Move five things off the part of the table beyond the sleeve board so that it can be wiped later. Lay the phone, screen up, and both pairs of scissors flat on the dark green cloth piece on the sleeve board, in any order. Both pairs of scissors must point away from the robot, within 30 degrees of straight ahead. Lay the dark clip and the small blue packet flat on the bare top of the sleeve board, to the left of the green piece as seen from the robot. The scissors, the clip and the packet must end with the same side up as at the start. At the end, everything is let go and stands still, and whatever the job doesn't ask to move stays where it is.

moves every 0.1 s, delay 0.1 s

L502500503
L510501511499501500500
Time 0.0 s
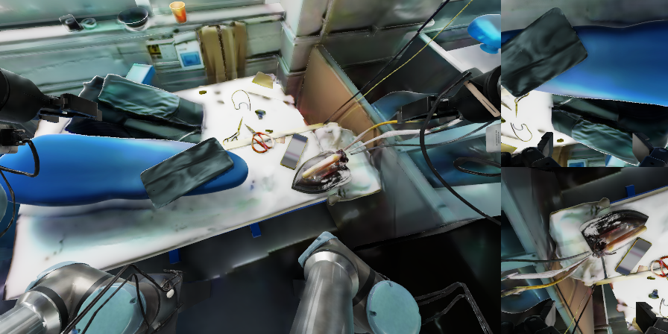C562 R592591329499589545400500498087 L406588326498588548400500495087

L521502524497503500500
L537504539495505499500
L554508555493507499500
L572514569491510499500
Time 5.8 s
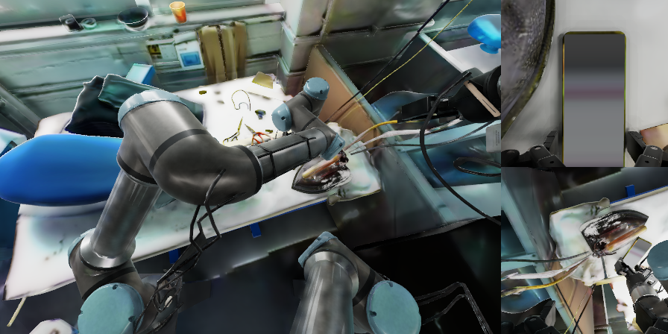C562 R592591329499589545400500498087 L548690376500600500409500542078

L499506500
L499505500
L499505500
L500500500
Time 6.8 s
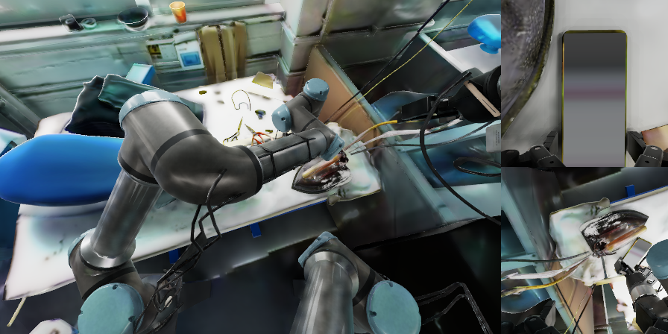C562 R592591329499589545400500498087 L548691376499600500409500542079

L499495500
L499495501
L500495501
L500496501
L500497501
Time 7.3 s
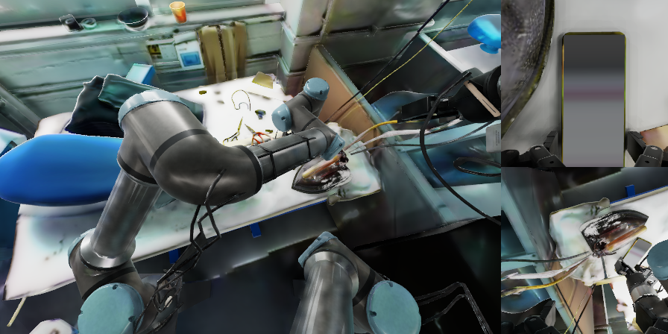C562 R592591329499589545400500498087 L548690376499600500409500542079

L500497501
L500498501
hold
hold
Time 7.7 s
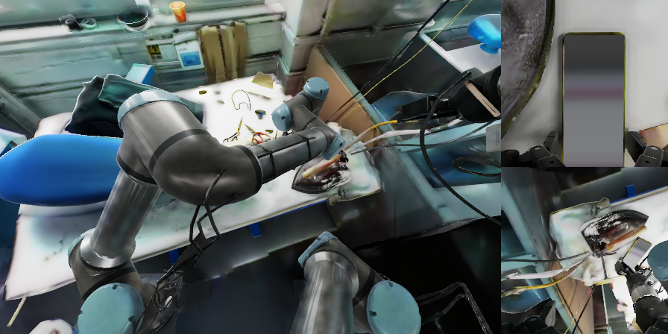C562 R592591329499589545400500498087 L548689376499600500409500542079

hold
L499500500500500500460
L500500500500500500460
L500500500500500500460
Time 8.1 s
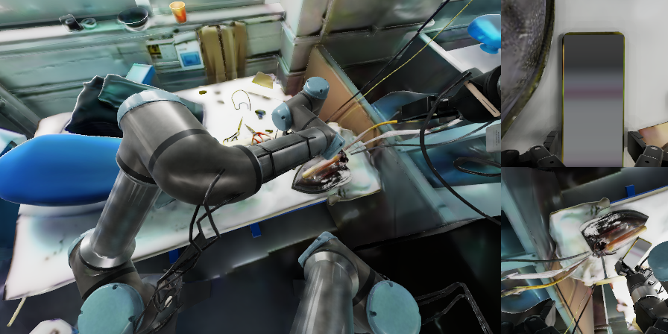C562 R592591329499589545400500498087 L548689376500600500409500542078

hold
L500500500500500500460
L500500500500500500460
L500500500500500500460
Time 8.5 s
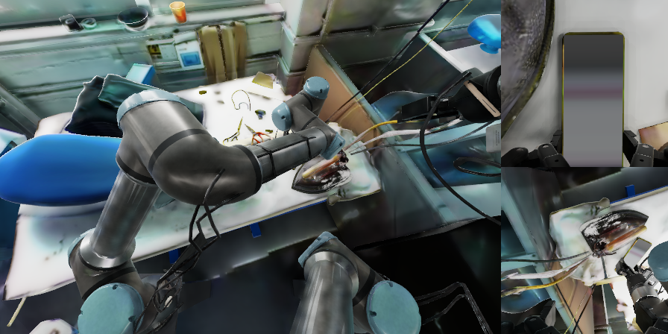C562 R592591329499589545400500498087 L548689376500600500409500542068

hold
L500496500
L500492500
L500479500
L500467500
L493457497
L485450495
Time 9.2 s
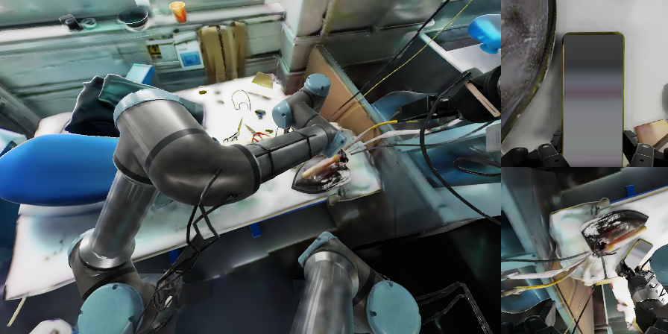C562 R592591329499589545400500498087 L548685376499600500409500542068

L471446490
L458445485
L449445481
L443444479
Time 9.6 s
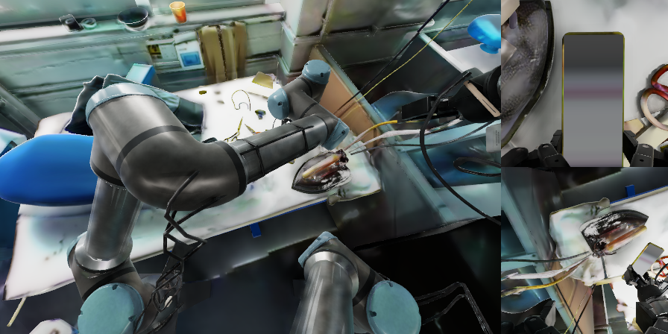C562 R592591329499589545400500498087 L542673374500600500409500542068

L441444478
L439445478
L445450480
L450456482
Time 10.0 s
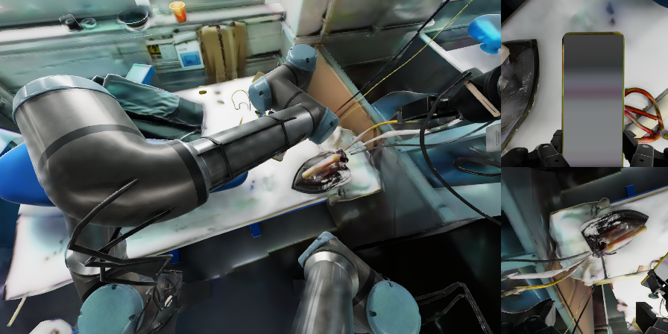C562 R592591329499589545400500498087 L529659369500600500409500542068

L461465485
L470473488
L480483492
L488490495
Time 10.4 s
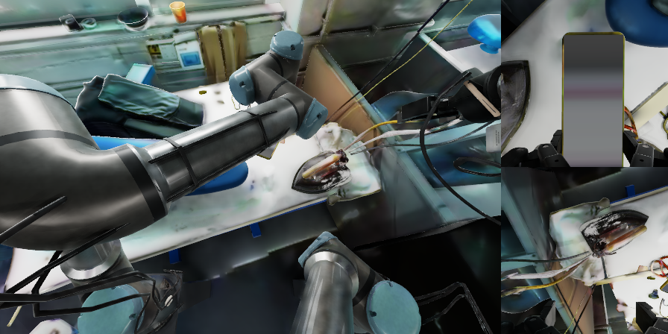C562 R592591329499589545400500498087 L519650365500600500409500542068

L493495497
L496498499
L498499499
hold
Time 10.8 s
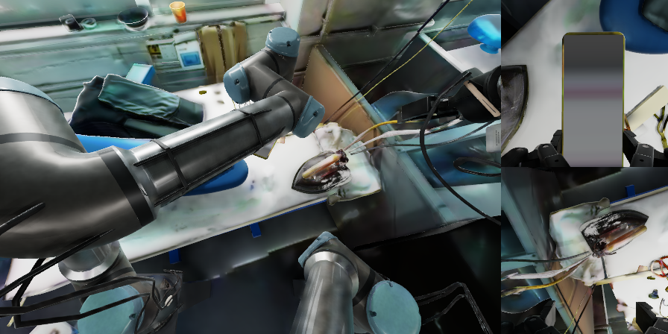C562 R592591329499589545400500498087 L517648364500600500409500542068

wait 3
L492500499500498500490
L469499497500491500490
L436498491500481500490
L401498483501469500490
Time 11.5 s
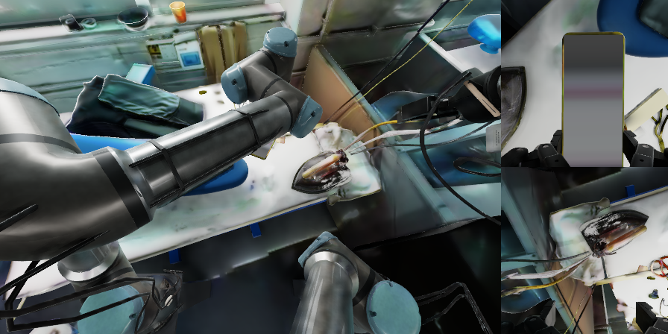C562 R592591329499589545400500498087 L514648363499600500408500539068

L371501471501459500490
L392502474501465500490
L381507463500461500490
L379512453500459499490
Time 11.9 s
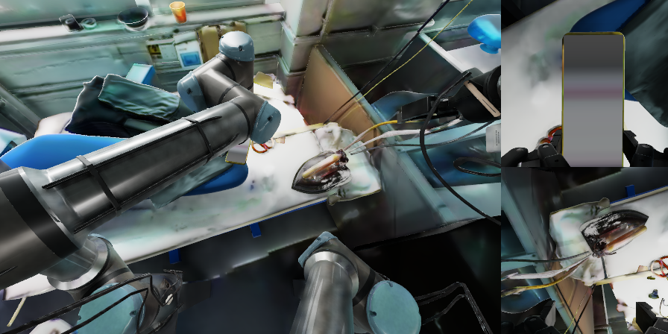C562 R592591329499589545400500498087 L488647358499600500401499512068

L404511460500467499490
L404514454500466499490
L415516454500469500490
L429515460500474500490
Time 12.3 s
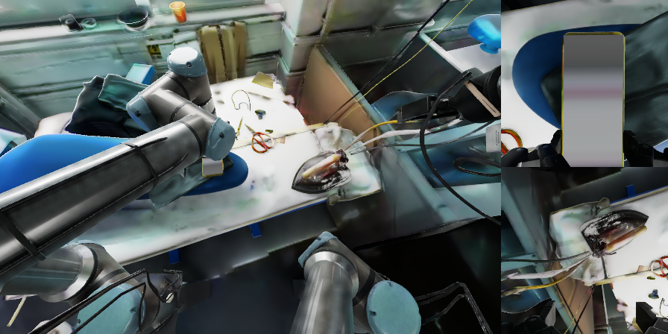C562 R592591329499589545400500498087 L463650348500600500402500483068

L450511470500481500490
L470507481500488500490
L485504490501494500490
L493502496501497500490
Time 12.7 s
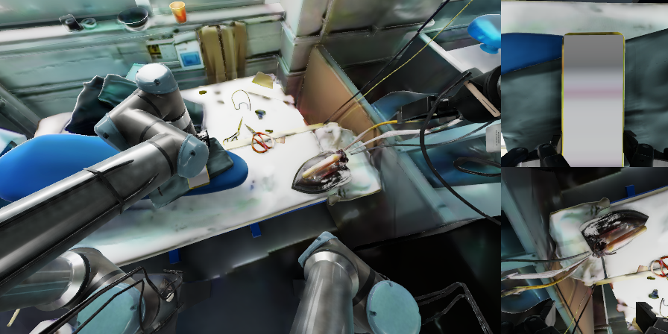C562 R592591329499589545400500498087 L449653339500600500406500466068

L497501499
hold
hold
hold
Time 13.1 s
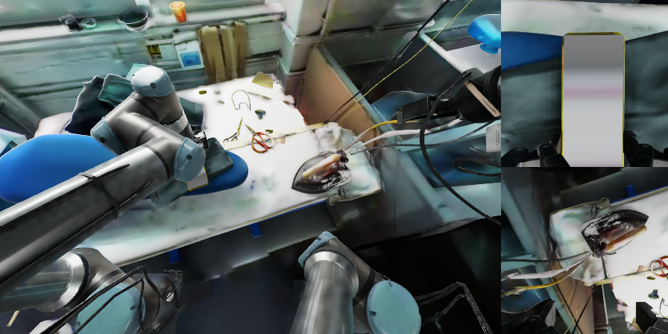C562 R592591329499589545400500498087 L448653338500600500407500464068

hold
L501501500
L501502500
L500503500
L500504500
L500504500
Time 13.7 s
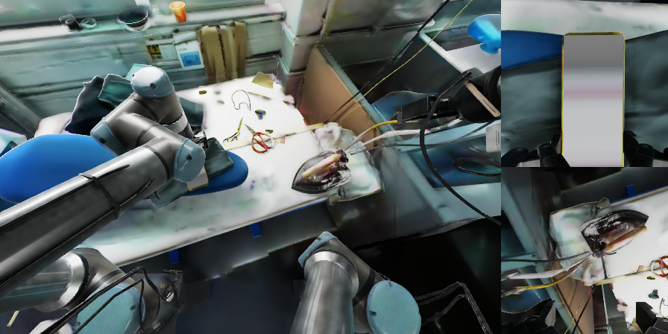C562 R592591329499589545400500498087 L448653339500600501407500464068

L500505499
L500505499
L500505499
L500505500
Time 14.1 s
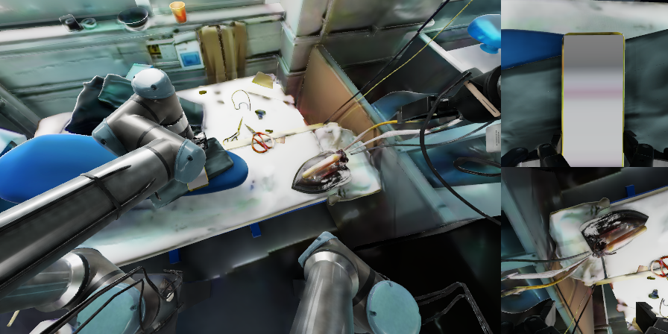C562 R592591329499589545400500498087 L448654339500600501407500464068

L500505500
L500505500
L500500500
L500500500
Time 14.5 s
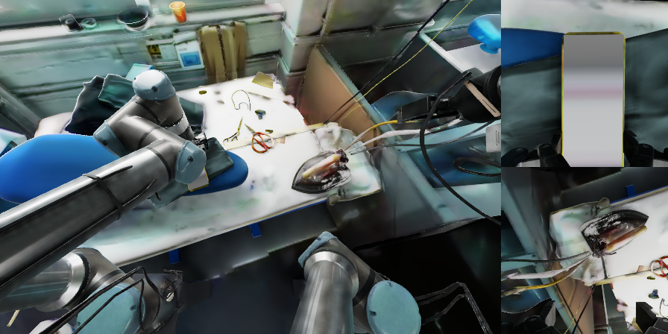C562 R592591329499589545400500498087 L448655339500600501407500464068

L500498500
L500498500
L500498500
hold
hold
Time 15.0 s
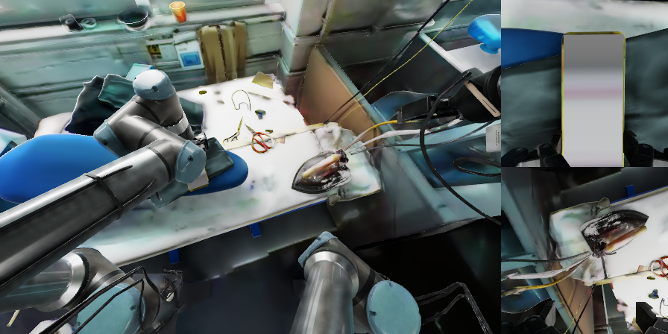C562 R592591329499589545400500498087 L448655339500600501407500464068

hold
hold
hold
hold
L500500500500500500516
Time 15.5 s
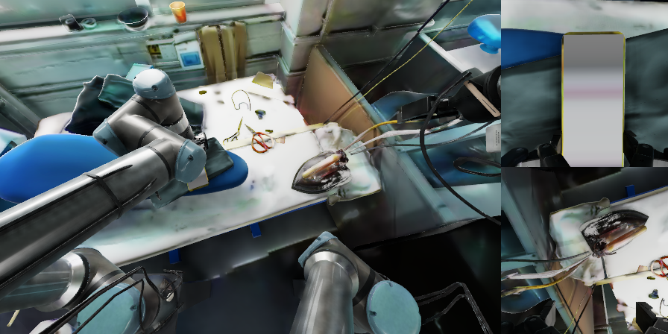C562 R592591329499589545400500498087 L448655339500600500407500464068

L500499499500500500516
L500499499500500500516
L500498500500500500516
L500493500500500500514
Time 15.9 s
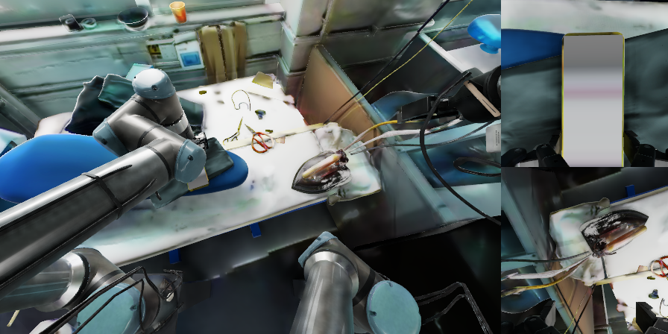C562 R592591329499589545400500498087 L448655339500600500407500464077

L500489500
L500476500
L500464500
L504456506
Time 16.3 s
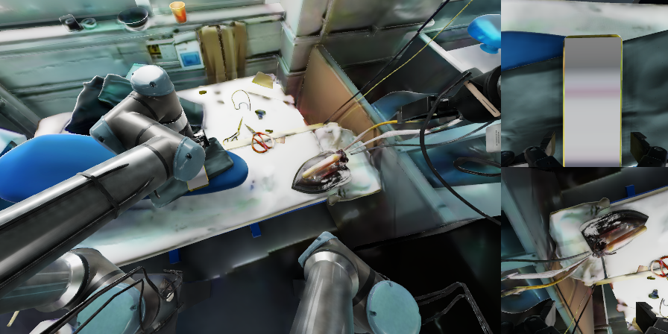C562 R592591329499589545400500498087 L448652339500600500407500464084

L508452511
L512456518
L515460522
L515469521
